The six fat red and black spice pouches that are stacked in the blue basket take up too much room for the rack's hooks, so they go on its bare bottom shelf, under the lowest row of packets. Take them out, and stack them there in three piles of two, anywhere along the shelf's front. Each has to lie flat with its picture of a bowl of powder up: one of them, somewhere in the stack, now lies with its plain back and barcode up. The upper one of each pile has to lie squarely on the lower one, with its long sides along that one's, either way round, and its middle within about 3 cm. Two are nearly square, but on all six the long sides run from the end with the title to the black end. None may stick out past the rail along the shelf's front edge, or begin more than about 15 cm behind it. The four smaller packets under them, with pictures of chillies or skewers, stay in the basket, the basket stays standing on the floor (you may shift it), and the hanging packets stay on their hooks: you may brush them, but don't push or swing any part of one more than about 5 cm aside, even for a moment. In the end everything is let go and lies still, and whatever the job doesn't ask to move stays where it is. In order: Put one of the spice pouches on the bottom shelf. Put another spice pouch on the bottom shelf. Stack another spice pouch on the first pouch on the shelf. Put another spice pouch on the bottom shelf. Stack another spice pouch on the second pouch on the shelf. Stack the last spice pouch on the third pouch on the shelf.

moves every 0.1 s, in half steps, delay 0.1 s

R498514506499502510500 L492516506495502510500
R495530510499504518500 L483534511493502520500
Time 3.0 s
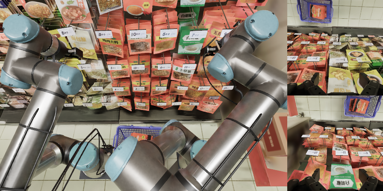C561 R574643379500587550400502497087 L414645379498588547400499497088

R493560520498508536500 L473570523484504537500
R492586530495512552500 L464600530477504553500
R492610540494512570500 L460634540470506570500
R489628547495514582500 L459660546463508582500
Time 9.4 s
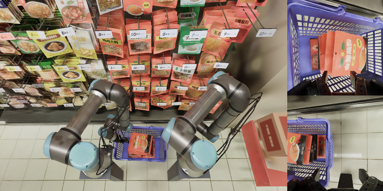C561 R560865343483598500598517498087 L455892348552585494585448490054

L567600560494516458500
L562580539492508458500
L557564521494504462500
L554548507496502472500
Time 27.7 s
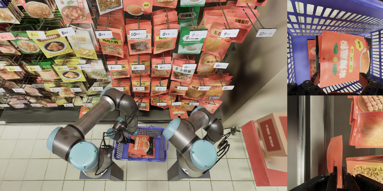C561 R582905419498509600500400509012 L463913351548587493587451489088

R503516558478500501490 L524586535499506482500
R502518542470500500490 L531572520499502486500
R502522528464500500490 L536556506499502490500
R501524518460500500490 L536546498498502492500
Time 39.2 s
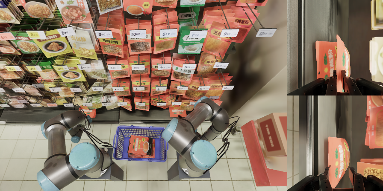C561 R583907416499541591500409541048 L342904422499541591500409541013

hold
L502502500500500500536
L504500500500500500536
L504496500500500500536
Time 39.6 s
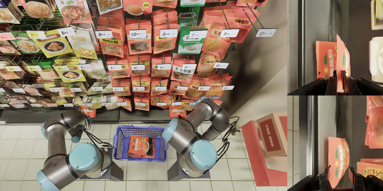C561 R583907416499541591500409541048 L342904422499541591500409541013

L504494500500500500536
L502492498500500500529
L500490496500500500515
L501490480
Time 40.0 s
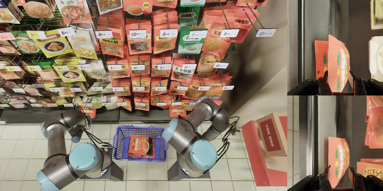C561 R583907416499541591500409540048 L343904422499541591500409541048

L500490462
L500482436
L501474416
L535480416496502508500
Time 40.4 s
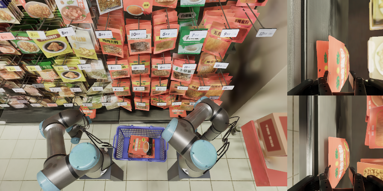C561 R583907416499541591500409540048 L343902417499541591500409541049

L570490422491504514500
L616494422485510525500
L651496418480514535500
L673492411476520543500
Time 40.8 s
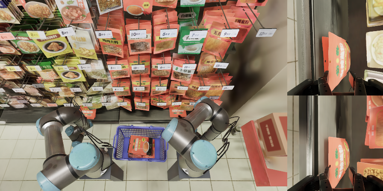C561 R583907416499540591500409540048 L350901408498544590505410544049

L685488406475522547500
L690486398473526547539
L690484394475528547539
L687484386475534545539
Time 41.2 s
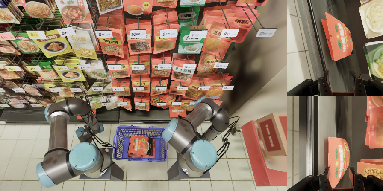C561 R583907416499540591500409540048 L373900397497552585525418551049

L683482380475536545539
L673476375477544547529
L663468371477548547514
L655452372475558547500
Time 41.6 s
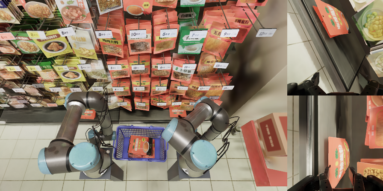C561 R583907416499540591500409540048 L396898384499560580547430553087

L647436382473564547500
L650420398468574542500
L657408413464580538500
L667414421454582532500
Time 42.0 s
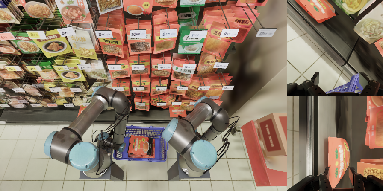C561 R583907416499540591500409540048 L415891369507570571572447545088

L674424424449584525500
L679458422441580517500
L683488420437578511500
L674540424436572504500
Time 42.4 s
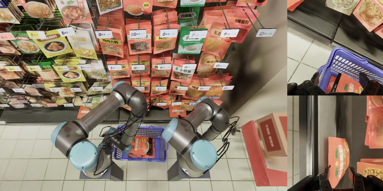C561 R583907416499540591500409540048 L436883361520584550589463526088

L666580429438566501500
L634610435444556499500
L601628440450548497500
L561622441458538500500
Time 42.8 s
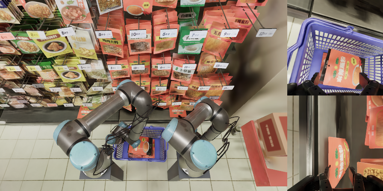C561 R583907416499540591500409540048 L456891352529594520595469508088

L531610448468530500500
L512578461478518501500
L503550474486512499500
L499528484492506500500
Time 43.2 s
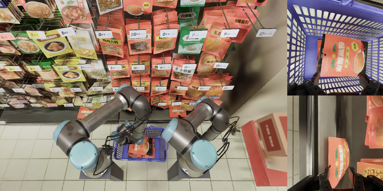C561 R583907416499540591500409540048 L462904346531595502595469499088

L496514492
L496508494
L496504496
L496502496
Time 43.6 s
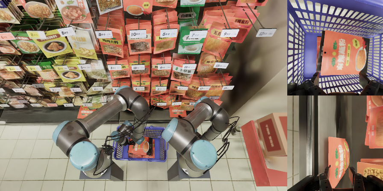C561 R583907416499540591500409540048 L462906345531595500595469498088

hold
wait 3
L502518506500502496500
L505538510500506492500
L511568527501510486500
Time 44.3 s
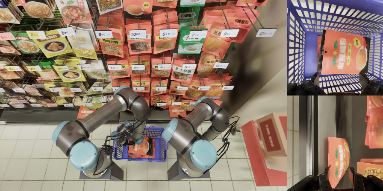C561 R583907416499540591500409540048 L461907345531595499595469498088

L512592539499516480500
L513610549499518476500
L515622557499518474500
L513614555499514478500
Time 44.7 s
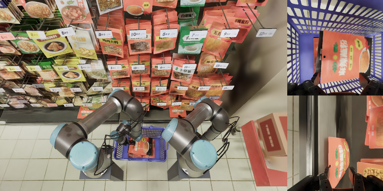C561 R583907416499540591500409540048 L463917349538592497592462493088

L513604551499510482500
L518586535499506486500
L525572521499502490500
L530558510498502492500
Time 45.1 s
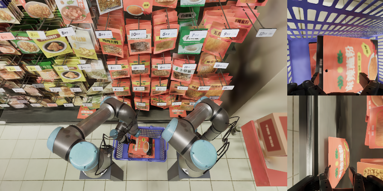C561 R583907416499540591500409540048 L465930354545589494588454489088

L532548502
L528536500
L526528497
L524516497
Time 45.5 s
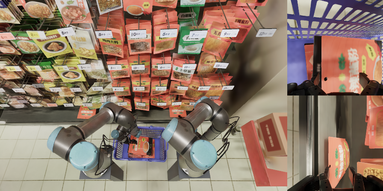C561 R583907416499540591500409540048 L468937355547588494587452489088

L524508497
L526502497
L528498500
L526490499502500500460
